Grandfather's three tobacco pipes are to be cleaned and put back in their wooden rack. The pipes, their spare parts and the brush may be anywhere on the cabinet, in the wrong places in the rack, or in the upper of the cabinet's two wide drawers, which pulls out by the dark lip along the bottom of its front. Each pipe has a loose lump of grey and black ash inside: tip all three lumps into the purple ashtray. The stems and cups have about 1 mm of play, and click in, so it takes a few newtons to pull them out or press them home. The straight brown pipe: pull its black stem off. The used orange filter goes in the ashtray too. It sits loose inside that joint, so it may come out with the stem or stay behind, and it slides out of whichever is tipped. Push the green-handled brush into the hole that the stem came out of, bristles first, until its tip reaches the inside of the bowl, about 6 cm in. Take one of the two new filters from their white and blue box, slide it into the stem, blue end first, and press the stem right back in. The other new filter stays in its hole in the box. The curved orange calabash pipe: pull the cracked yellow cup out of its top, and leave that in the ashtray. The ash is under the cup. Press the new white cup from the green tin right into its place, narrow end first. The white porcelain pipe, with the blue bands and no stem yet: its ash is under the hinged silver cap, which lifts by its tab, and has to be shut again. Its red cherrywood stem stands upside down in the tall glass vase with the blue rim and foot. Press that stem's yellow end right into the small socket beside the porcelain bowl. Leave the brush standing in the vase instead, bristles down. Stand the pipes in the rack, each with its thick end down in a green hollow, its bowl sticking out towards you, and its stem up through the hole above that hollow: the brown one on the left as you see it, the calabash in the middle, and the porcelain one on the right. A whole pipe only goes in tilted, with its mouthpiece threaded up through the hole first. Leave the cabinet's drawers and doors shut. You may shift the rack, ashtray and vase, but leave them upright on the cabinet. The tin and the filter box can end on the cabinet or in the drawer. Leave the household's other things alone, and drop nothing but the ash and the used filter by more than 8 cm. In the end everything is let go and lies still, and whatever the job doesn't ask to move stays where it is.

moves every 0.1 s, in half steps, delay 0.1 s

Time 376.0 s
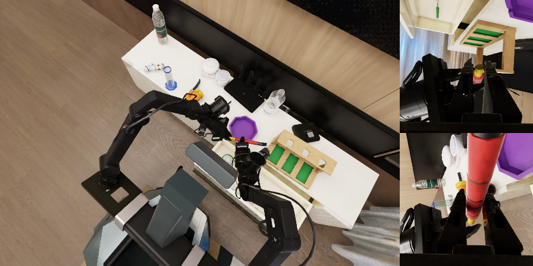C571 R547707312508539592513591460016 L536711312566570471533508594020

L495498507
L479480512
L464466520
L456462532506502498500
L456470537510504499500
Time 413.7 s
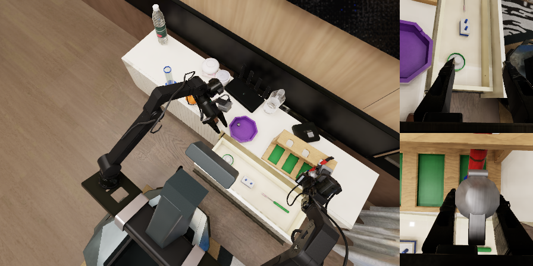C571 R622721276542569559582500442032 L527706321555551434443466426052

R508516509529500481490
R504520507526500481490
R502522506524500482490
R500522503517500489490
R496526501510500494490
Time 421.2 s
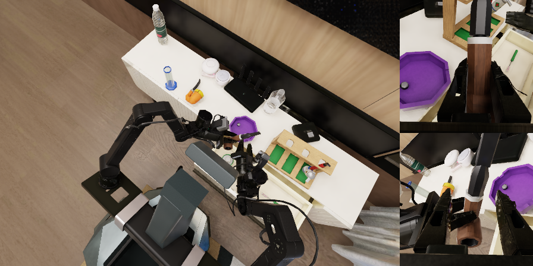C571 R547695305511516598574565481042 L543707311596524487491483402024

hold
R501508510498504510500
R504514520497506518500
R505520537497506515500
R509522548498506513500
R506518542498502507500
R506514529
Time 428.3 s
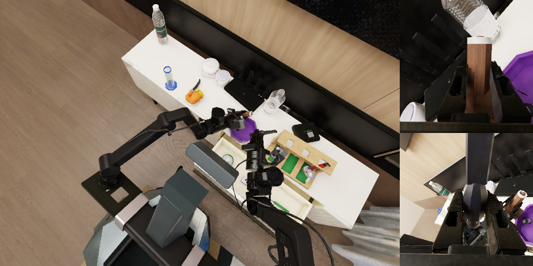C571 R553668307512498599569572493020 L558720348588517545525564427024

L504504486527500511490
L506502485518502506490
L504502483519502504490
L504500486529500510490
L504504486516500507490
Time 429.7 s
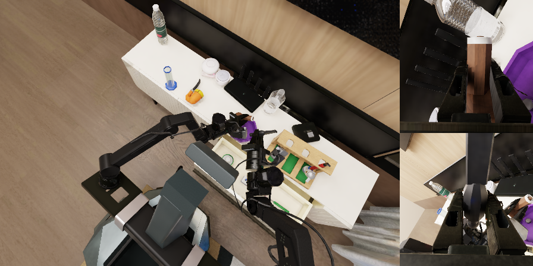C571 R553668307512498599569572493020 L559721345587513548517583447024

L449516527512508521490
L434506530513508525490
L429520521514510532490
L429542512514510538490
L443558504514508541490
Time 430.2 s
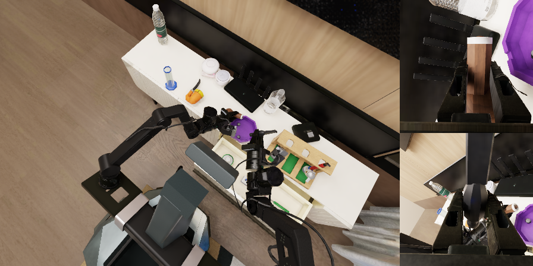C571 R553668307512498599569572493020 L546725350586526544495590457024

L455560499514508541490
L476530497515506537490
L495498497518502534490
L506476498521500532490
L509476495520502533490
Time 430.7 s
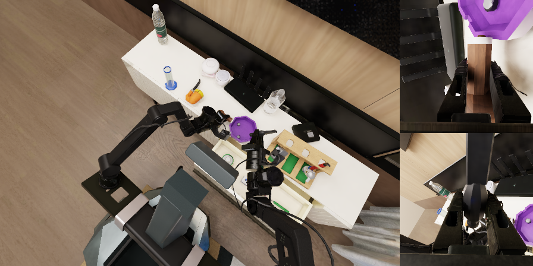C571 R553668307512498599569572493020 L538735350574548546461588472024

L507482496518502534490
L507484496521502534490
L509484495521502534490
L511490491518502534490
L512488493520500533490
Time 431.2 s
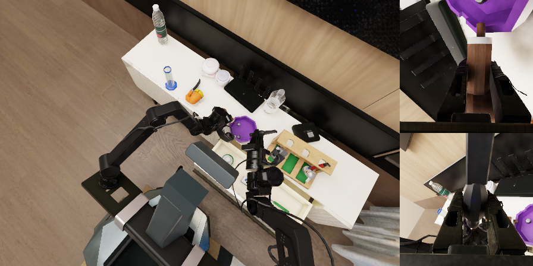C571 R553668307512498599569572493020 L538731350557560556434574488024

L510488494521502534490
L509494492515502527490
L508496494510502518490
L506498498506502510490
L503500497
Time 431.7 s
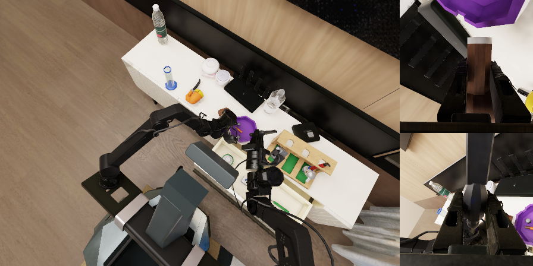C571 R553668307512498599569572493020 L540729349543562565419559498024

hold
hold
hold
hold
hold
hold
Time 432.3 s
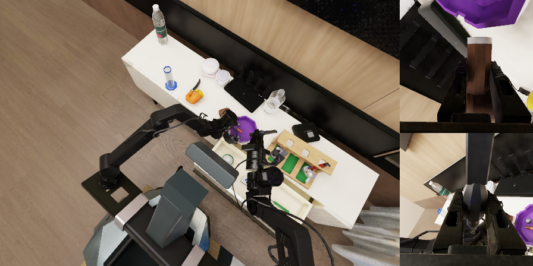C571 R553668307512498599569572493020 L540729349543563565418558498024

hold
R495530494486502509490 L500474500499498498490
R491558486473502518490 L501446502
R483590480457502526490 L504450502
R484604474448504528490 L505466506500498494490
R481612471444504529490 L500494503
R484614472445504531490 L497506500
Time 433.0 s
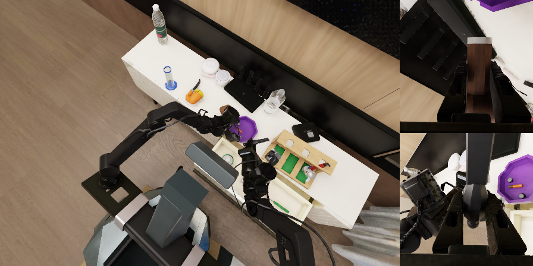C571 R550688303513533594553577466020 L541721349543562565419559498024

R484614474445504531490 L497506500
R484620474442504531490
R484624474442504531490
R485626473442504531490
R485628473441504529490
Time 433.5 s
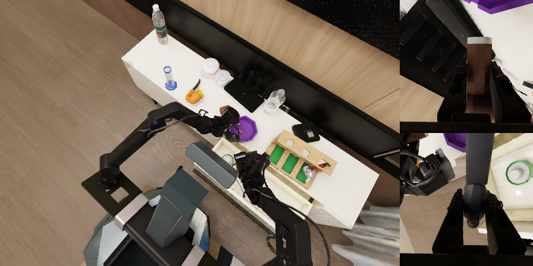C571 R545714295500574567530564429020 L540722349543563565419558497024

R487630472439504530490
R484632472439504530490
R487634469439506530490
R484638469438506532490
R484640466438506532490
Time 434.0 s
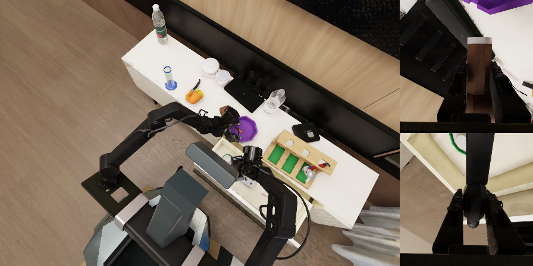C571 R541741288477594526514529405020 L540722349543563565419558497024

R488632473450504524490
R493626477463502515490
R496604485481502508490
R498584491491502502490
R499552496
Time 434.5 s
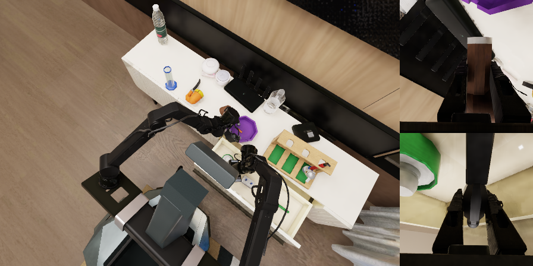C571 R538766283463593498509502400020 L540722349543563565419558497024

R500528500
R501514502
R504508502
R504506502500500500522
R503506500500500500522 L500498500
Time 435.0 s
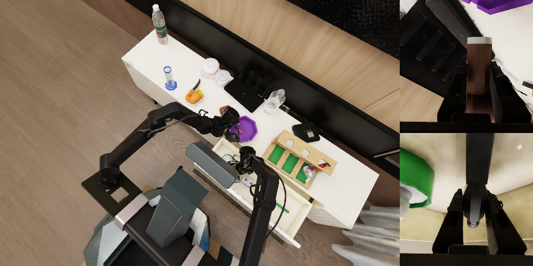C571 R538770283463593498509501400021 L540722349543563565419558497024

R503504500500500500518
R502506499
R502504499
hold
hold
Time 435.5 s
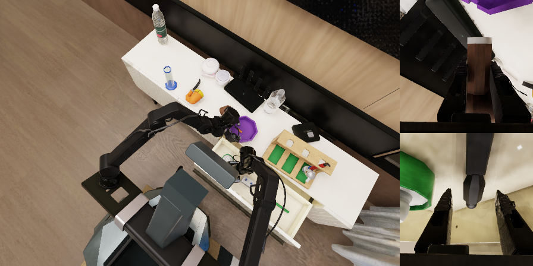C571 R538771283463593497509501400041 L540722349543563565419558497024

hold
R511474501
R521446503
R533436501500504500500
R541436505502508496500
R565454481497516490500
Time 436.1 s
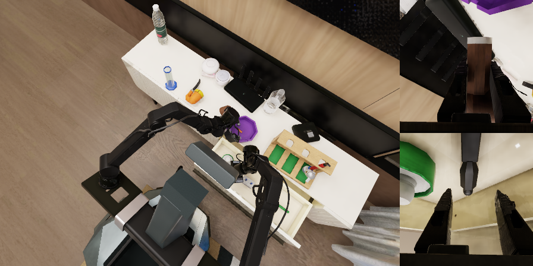C571 R542764282463593496508499400041 L540722349543563565419558497024

R586468462493524485500
R607480444490534482494
R616484436489538481494
R618490429490540479500
R618496426493540480500
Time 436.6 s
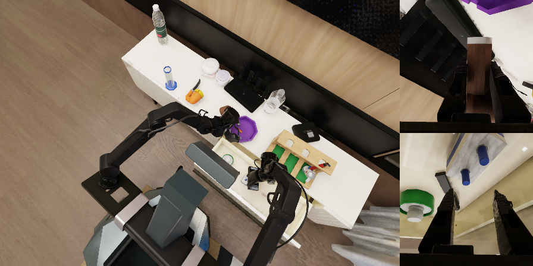C571 R563759271474596496484492402036 L540722349543563565419558497024

R615504422495542478500
R613510420496542477500
R608512417499540477500
R607512415501540476500
R583506430499532480500
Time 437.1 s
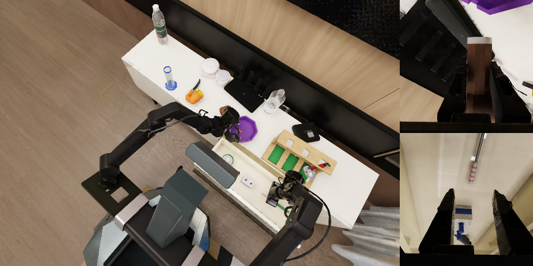C571 R590763254491600500451496413036 L540722349543563565419558497024

R557500449500522484500
R526498475501510492500
R508496491
R502496499
R500496500
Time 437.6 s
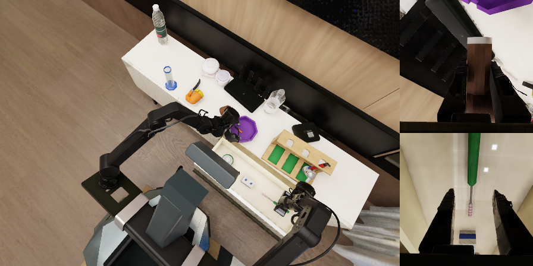C571 R599764245500600500440500420036 L540722349543563565419558497024

hold
hold
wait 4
R498516501
R498530501501500502500
R497550500
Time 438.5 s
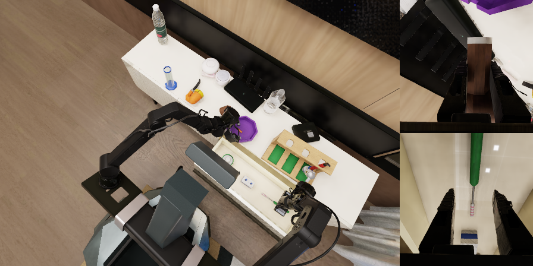C571 R600764246501600501440502420036 L540722349543563565419558497024

R496564495
R495556497498498504500
R493544495
R497524500500498503465
R498512501500498503465
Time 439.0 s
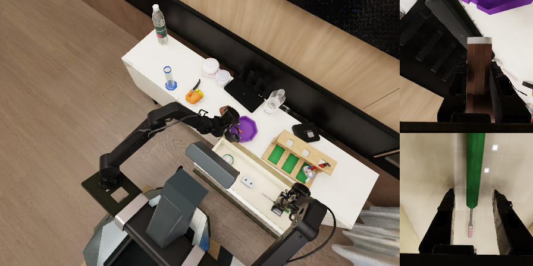C571 R599774245500600500440500420029 L540722349543563565419558497024

R501504502501500502479
R500504500501500502491
R499504498500500503491
R500504500498500501491
R499504498
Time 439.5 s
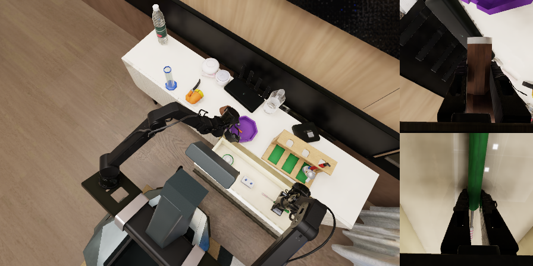C571 R600775245499600501440500420010 L540722349543563565419558497024

R499504498
R497504500
R499504498
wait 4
R497472497 L499498490500506497490
R496442495 L499494480500512494490
R495420507503500500491 L497488469501518492490
R498408523507500499491 L496484459501520489490
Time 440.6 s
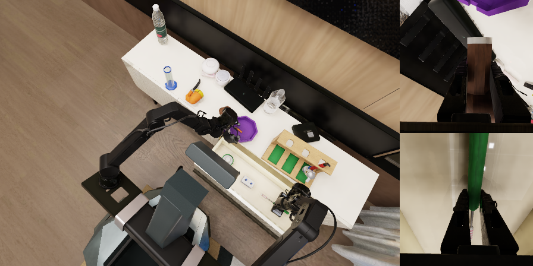C571 R598771244497600499440497420010 L540722347547562563420560501024

R476418543512504508491 L494482455501520489490
R454432560516508516491 L494484455501522489490
R432436584520508520491 L495484457501522489490
R417434591521508524491 L495484457501520489490
R411430596523506528491 L494482455501520489490
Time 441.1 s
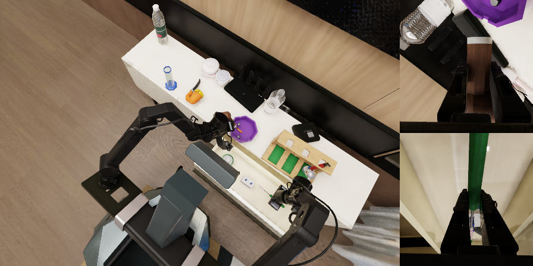C571 R588757255484598508435495424010 L539718337563556554427567516024

R411430596523506528491 L494484455501522489490
R414432596523508528491 L495482457501522489490
R411432596523508528491 L494484458499520490490
R411434593523506528491 L495482457501520489490
R408436593523506528491 L495482457501522489490
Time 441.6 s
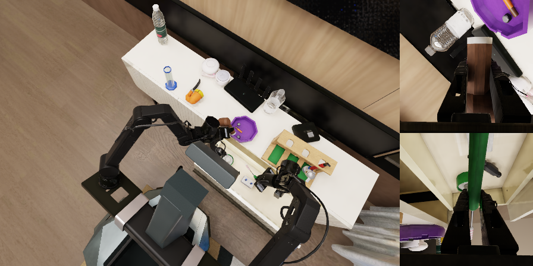C571 R566745277461588526429489430010 L538714327576549542437573528024

R418438585522506523491 L494482455501522489490
R424440577520506520491 L494482458501520489490
R450454550512502511491 L496486467501516492490
R472466529505498503491 L496490477500512494490
R490478513 L500492487500506497490
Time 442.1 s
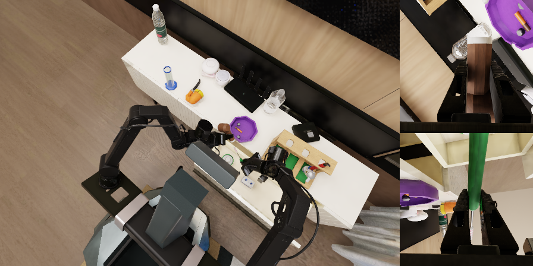C571 R549734294449577539428486432010 L536711318585543530448577538024

R500486506 L500494494
R500488500 L502496496
R500488500
R500488500
R500490500
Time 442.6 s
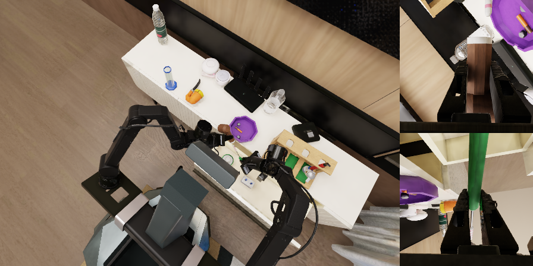C571 R549733295448577539428486432010 L536710317586542528449577538024

R501490502
R501494502
hold
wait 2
R500488506
R498476513
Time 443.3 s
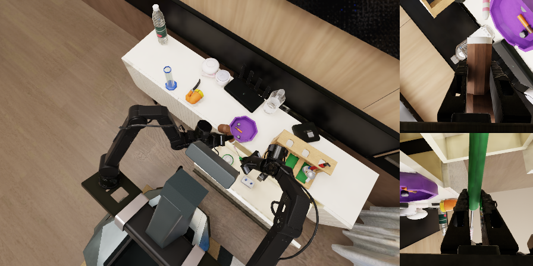C571 R549732295449577539428486432010 L537710317586542528450577539024

R499480511
R500490506
R500500500
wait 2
R492494506
R484486516
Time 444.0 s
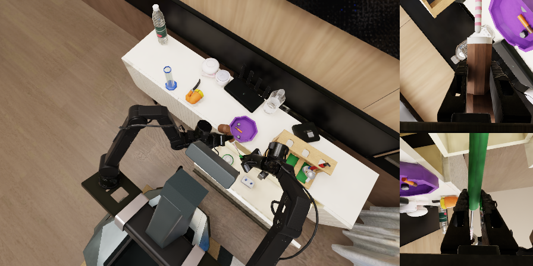C571 R549729296449577539428486432010 L537710317586542528450577539024

R480482522
R480482522
R480482522
R478480524
R476478528
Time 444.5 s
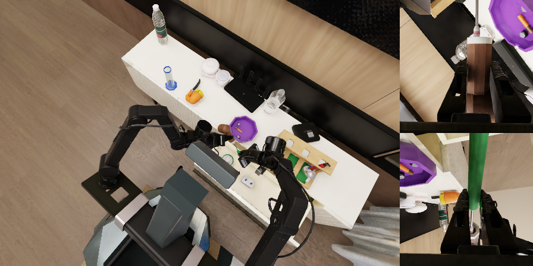C571 R545724301449577539428487432010 L537710317586542528450577539024

R476478528
R478478527
R476476528
R484488519
R492498509
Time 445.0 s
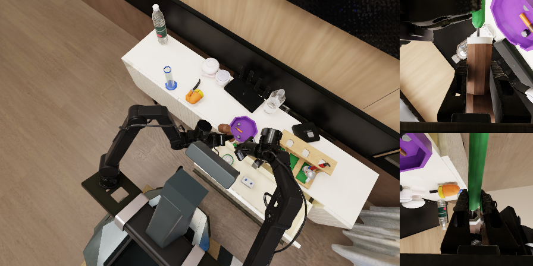C571 R540717307449577539428487432010 L537709317587541528450578539024

R497506500
R499506498
R499504498
R500504500
hold
hold
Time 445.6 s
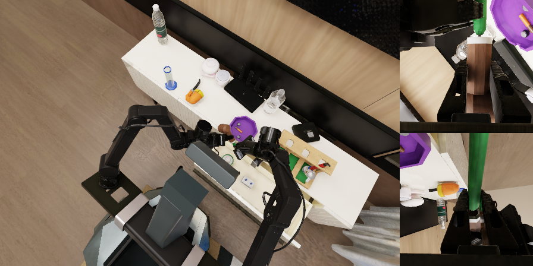C571 R540717308449576539428487432010 L537710317586542528450578539024

hold
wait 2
R511512488
R522522476503500500491
R535538458
R544548447
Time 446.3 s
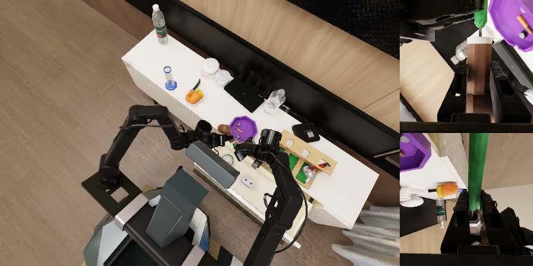C571 R541721306448575540429487431010 L536710317586542528450577539024

R548550442
R547548444
R538534458
R530522470
R517506486
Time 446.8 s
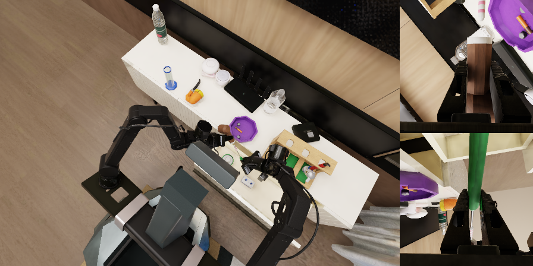C571 R550732294448576539428486432010 L536710317586542528450577539024

R508498494
R503494500
R503494500
R501496502
R501496502
R503496500
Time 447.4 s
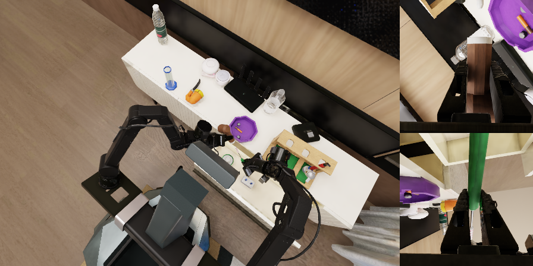C571 R551733293448576540428487432010 L536710317586542528450577539024

hold
hold
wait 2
L497506518486488499490
L494514534473478499490
L493522550459468501490
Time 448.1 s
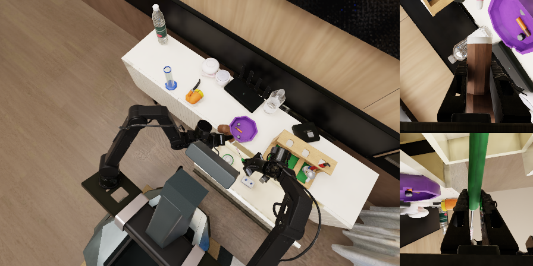C571 R551733293449576540428487432010 L536711318586543529449581531024

L492526559450460500490
L493526563448460500490
L493528560448462500490
L493528560446460501490
L495528559446460501490
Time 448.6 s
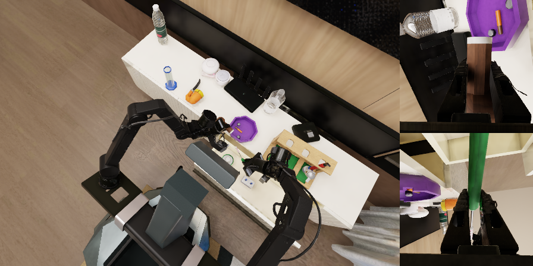C571 R551733293449576540428487432010 L534717331575557533450582472024

L496526561448460500490
L495528562449460501490
L492528562446462501490
L492528562446462501490
L492528565448460500490
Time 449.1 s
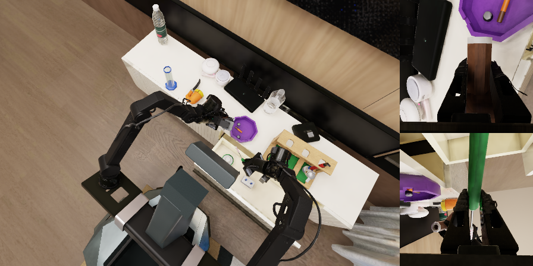C571 R551733293449576540428487432010 L533724345565572525471554421024

L493528563448458500490
L492530562446460501490
L492528562446460501490
L493538553459468501490
L495544541472478500490
